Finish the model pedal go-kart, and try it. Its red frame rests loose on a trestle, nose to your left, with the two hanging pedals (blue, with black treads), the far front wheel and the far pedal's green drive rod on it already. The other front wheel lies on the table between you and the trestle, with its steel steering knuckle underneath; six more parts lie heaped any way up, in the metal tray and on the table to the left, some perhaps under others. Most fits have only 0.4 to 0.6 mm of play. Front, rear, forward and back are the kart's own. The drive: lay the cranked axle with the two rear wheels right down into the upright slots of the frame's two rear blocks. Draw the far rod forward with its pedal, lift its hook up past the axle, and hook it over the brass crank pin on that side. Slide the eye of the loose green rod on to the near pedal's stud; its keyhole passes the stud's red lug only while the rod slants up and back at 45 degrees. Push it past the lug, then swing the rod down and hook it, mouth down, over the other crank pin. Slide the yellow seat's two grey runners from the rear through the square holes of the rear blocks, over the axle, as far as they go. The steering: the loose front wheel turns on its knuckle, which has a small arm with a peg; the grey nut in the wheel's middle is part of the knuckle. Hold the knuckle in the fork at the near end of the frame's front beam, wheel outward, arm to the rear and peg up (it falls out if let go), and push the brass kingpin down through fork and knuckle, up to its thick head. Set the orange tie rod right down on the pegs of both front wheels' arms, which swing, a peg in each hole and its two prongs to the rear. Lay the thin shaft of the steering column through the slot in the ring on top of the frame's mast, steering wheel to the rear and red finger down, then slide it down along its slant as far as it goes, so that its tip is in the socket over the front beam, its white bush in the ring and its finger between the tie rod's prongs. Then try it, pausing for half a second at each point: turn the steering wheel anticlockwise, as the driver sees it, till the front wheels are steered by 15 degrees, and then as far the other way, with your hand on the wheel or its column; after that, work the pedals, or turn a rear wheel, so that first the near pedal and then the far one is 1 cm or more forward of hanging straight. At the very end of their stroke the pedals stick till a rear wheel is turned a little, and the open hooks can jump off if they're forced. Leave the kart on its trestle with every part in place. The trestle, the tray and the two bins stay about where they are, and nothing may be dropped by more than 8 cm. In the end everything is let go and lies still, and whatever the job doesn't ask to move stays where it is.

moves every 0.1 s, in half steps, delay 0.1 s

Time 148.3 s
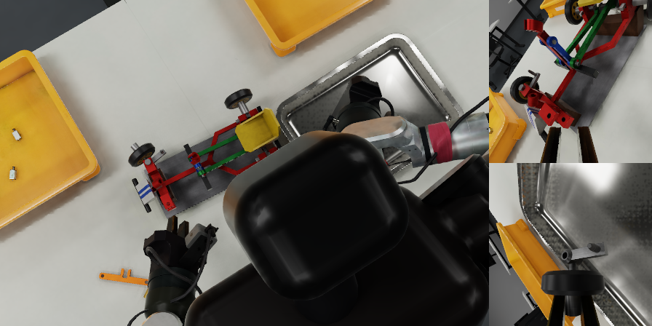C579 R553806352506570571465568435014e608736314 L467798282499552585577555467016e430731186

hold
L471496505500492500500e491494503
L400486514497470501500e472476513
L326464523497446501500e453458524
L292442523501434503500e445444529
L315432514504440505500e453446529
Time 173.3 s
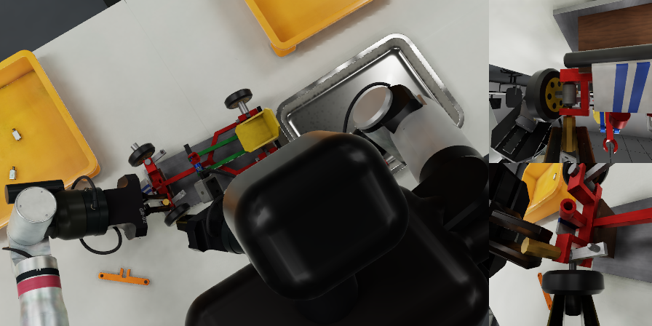C579 R468805282418556514555568549014e560746318 L462794291585550519478500598012e431742222

L500506500
L500506500
L500506500
L500504500
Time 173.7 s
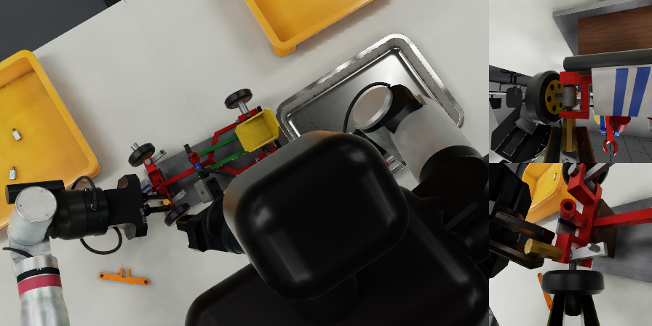C579 R468805282418556514555568549014e560746318 L462795291585549519479499598012e431742222

L500504500
L500504500
L500504500
L500504500
L500504500
L500504500
L500504500
L500504500
L500504500
L500504500
L500504500
L500504500
R500500500502500501514 L500504500500498500514
R500500500502500501507 L500504500500498500507
R500500500500500500505
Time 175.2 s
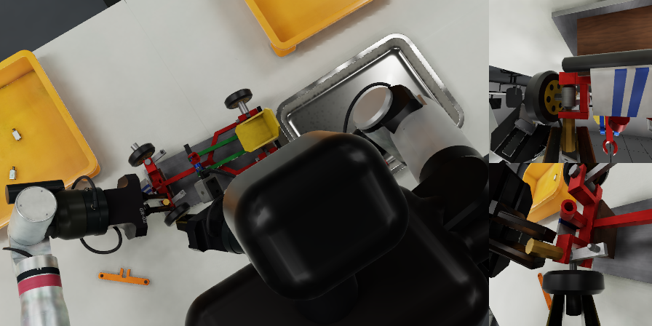C579 R468805282418556514555568549022e560746318 L462795291585550519478499598020e431742223

hold
hold
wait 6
R503496499 L496496500
R508494498 L491494499
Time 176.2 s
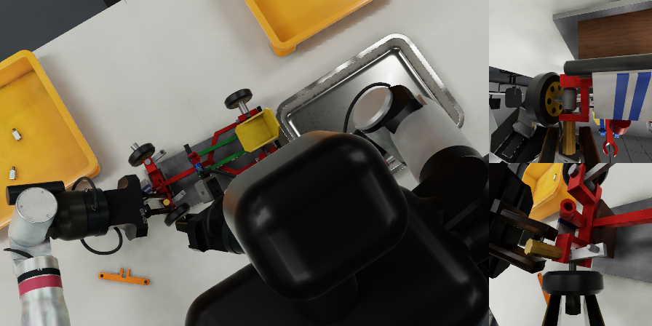C579 R468804282418556514555568549021e560746318 L462795291585549519478500598019e431742222

R512494500 L487494499
R512494500 L485494497
R511496498 L486492500
R511496498 L487494501
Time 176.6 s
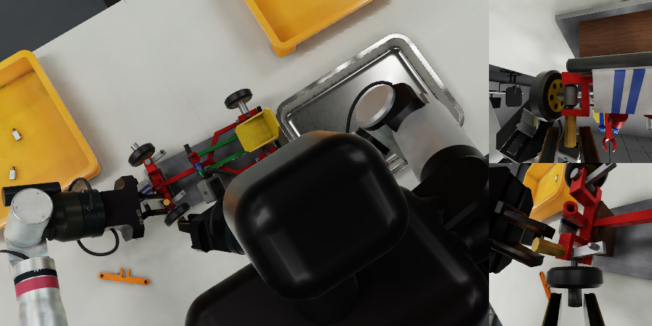C579 R470803282418555514554568549021e561745318 L460794290585549519478500598019e430742222

R510498499 L490494501
R509498501 L490494501
R508498498 L490494501
R508498498 L490496501
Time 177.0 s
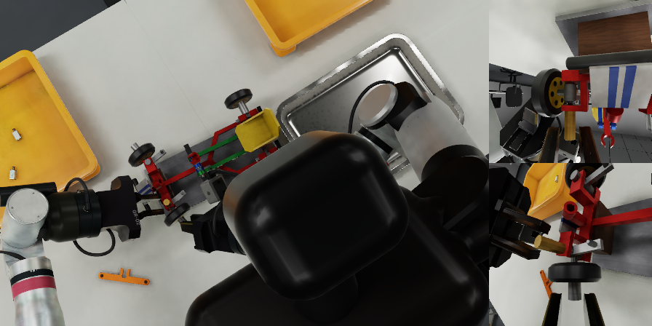C579 R471802281418555514555568549021e562745319 L459793290585549519478500598019e430741222

R507498500 L491496499
R507500500 L491496499
R506500499 L493496500
R507500500 L493496500
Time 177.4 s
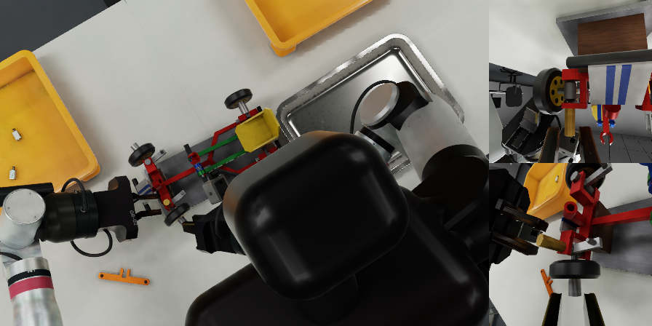C579 R472801281418555514554568549021e563745319 L458793289585549519478500598019e429741222

R507498500 L492496502
R507500500 L492496502
R506500499 L492496502
R507500500 L491496499e487488501
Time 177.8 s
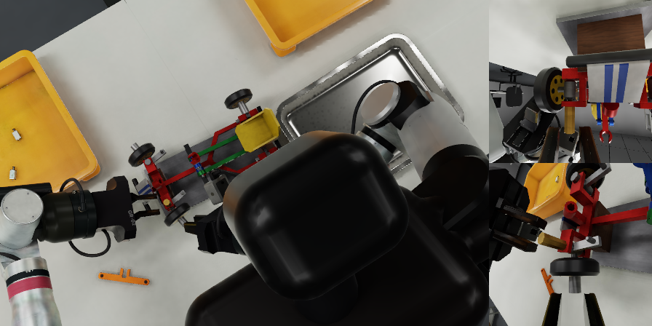C579 R473801281418556514555568549021e563745319 L457792289585549519478500598019e429740222

R507498500 L491494499e487488501
R507498500 L491498499
R506500499e512506496 L494498501
R504502500e512506493
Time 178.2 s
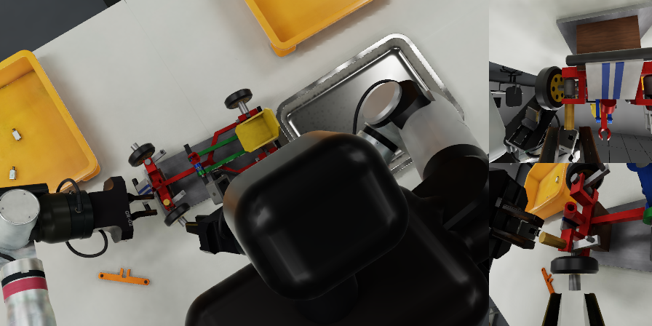C579 R474800281418556514554568549021e564745319 L456792289585549520478500597019e428739222

hold
hold
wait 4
L498506496501502503500e499500497
L491522485505508515500e498498489
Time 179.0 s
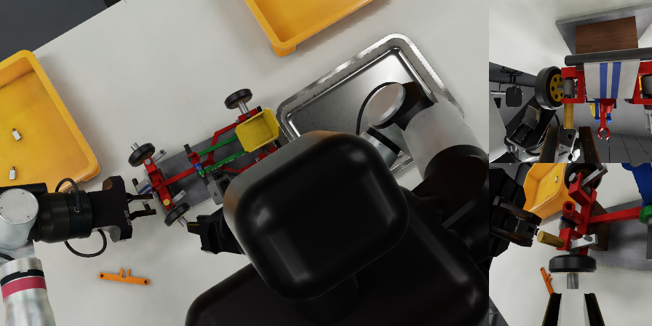C579 R474801281418556514555568549021e565745319 L455792289585550519478499598019e427739221

L480546468510514528500e495496475
L472566451514522540500e493494460
L460578436520530551500e492492450
L451580428525540557500e492488442
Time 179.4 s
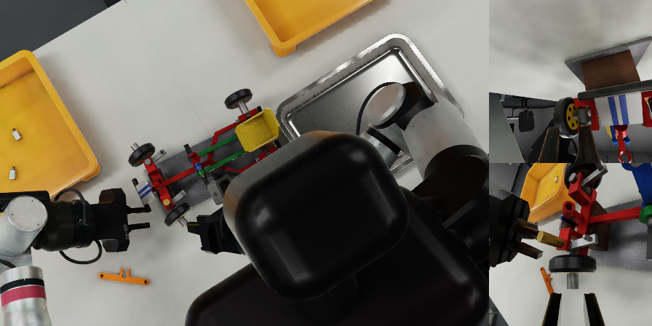C579 R474801281418556514555568549021e565745319 L449804281570570514497483599019e426737215

L445576419526550560500e491482437
L443566418527562561500e492478435
L445554424530572560500e492474435
L453538434531578556500e494468436
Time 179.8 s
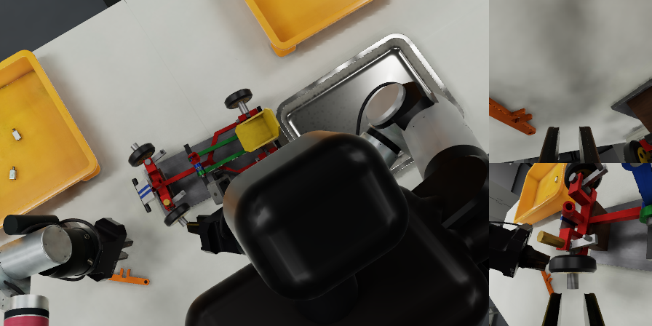C579 R474801281418556514555568549021e565745319 L437818266537592509549472583019e424733203

L468522443528582552500e494466439
L484506454528582545500e495464445
L501494465527582536500e497462450
L512488474523576531500e497464457
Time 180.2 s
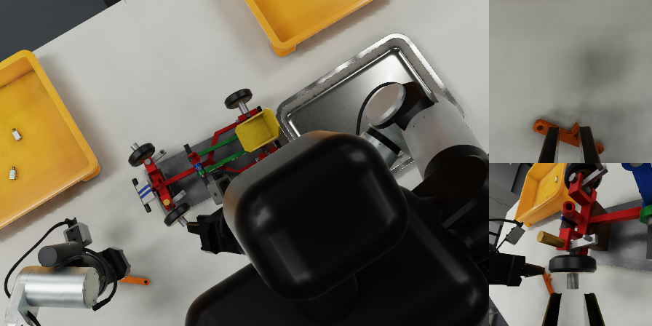C579 R474801281418556514555568549021e565745319 L432819258511598516593484532019e423726192

L524484482521566526500e498468466
L529482488519556519500e500472471
L528484490512542510500e499478480
L518490495507524504500e500488488
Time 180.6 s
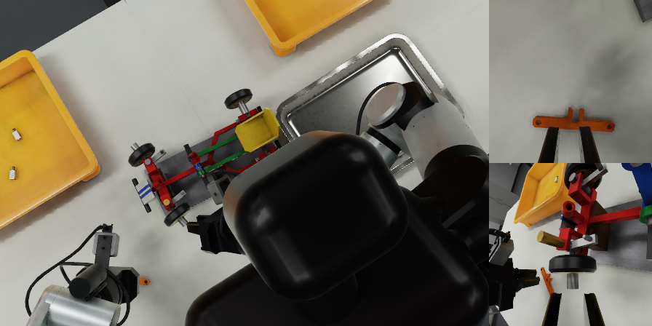C579 R474801281418556514555568549021e565745319 L436816256505596526600497491019e423721187

L507496497503508502500e500496496
hold
hold
hold
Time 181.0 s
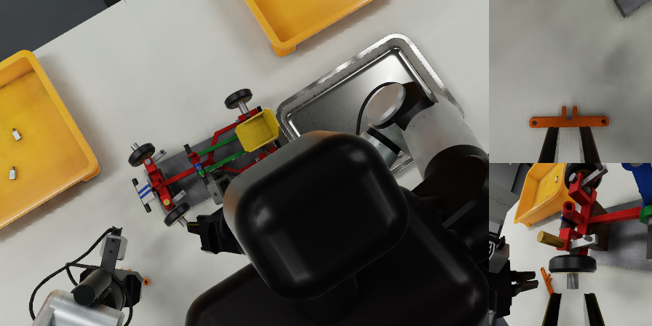C579 R474801281418556514555568549021e565745319 L437815255505596527599499487019e423720186

hold
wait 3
L502512504501500503514
L502522508501500503514
L502528511502498501509
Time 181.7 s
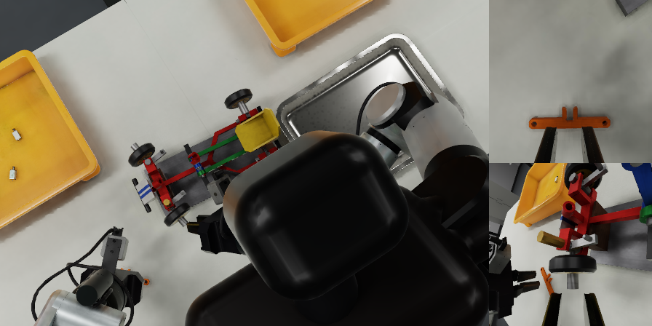C579 R474801281418556514555568549021e565745319 L438818256504596527599499487031e424721186

L499522513
L502520511
L502518511
L501518510
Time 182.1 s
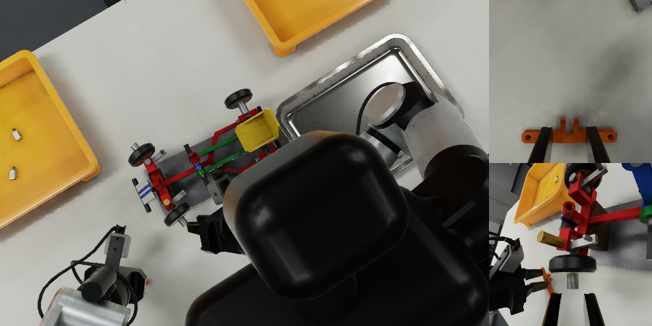C579 R474801281418556514555568549021e565745319 L437822257503596528599500488032e425725187

L502512508
L501508506
L502508504
L502512501
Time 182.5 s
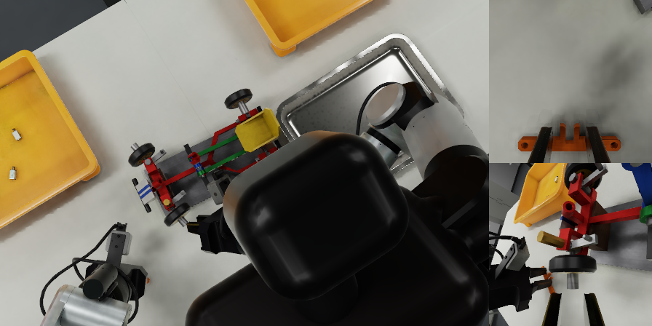C579 R474801281418556514555568549021e565745319 L437823259503596529599501487032e426727188

L500500500
L500500500
L500492493
L499492494
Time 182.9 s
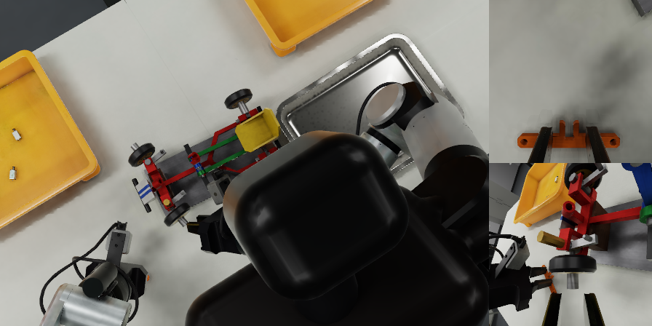C579 R474801281418556514555568549021e565745319 L437823259503596528599500487032e426727188

L498496499
hold
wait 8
L499488497
L498476492
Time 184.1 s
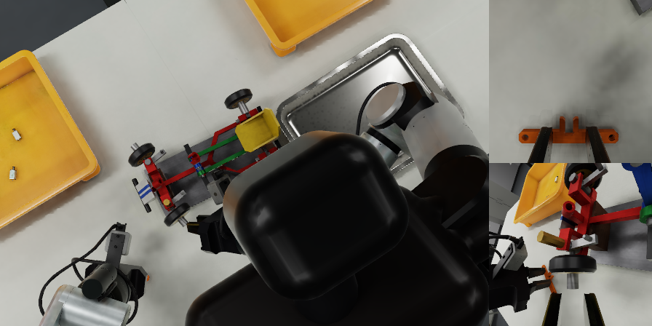C579 R474801281418556514555568549021e565745319 L437821258503596528599500488032e425725187

L497472486
L498472484
L500472486499502502500
L499482490
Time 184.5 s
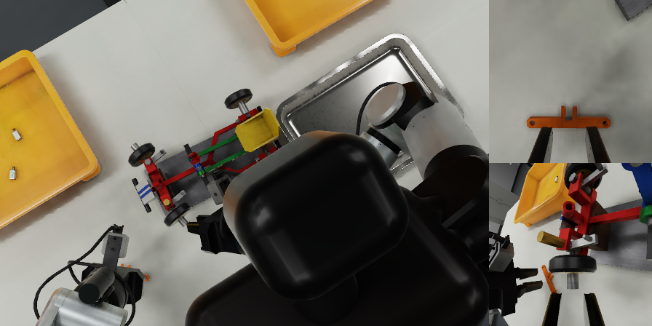C579 R474801281418556514555568549021e565745319 L437815257503596528599500487032e424721186

L499494494
L499498497
L499500497
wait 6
L501504503
L501510506
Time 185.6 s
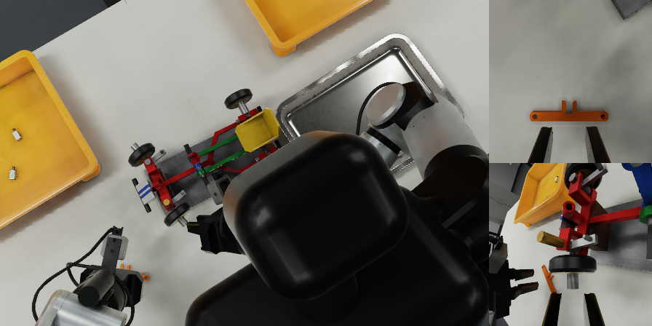C579 R474801281418556514555568549021e565745319 L437815256503596528599501487032e423720185

L502512508
L505510508
L503508507
L503508507
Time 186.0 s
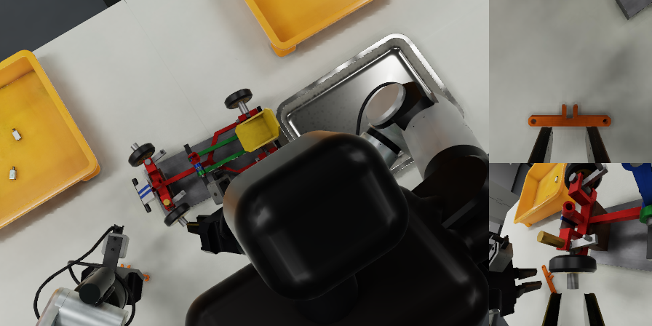C579 R474801281418556514555568549021e565745319 L437817257503596528599501487032e424722186

L501506506
L503506507
L503506507
L503506507
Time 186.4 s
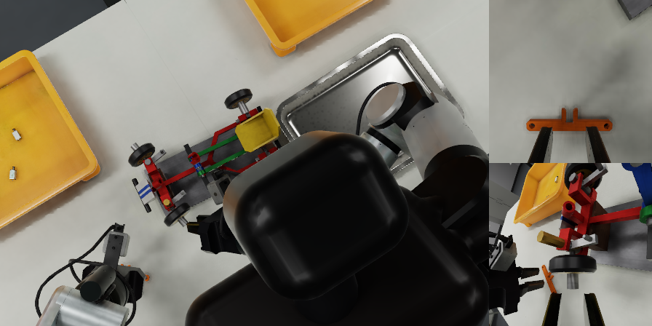C579 R474801281418556514555568549021e565745319 L437818258503596528599501487032e424723187

L501506506
L501506506
L502506504503500499500
L502504504
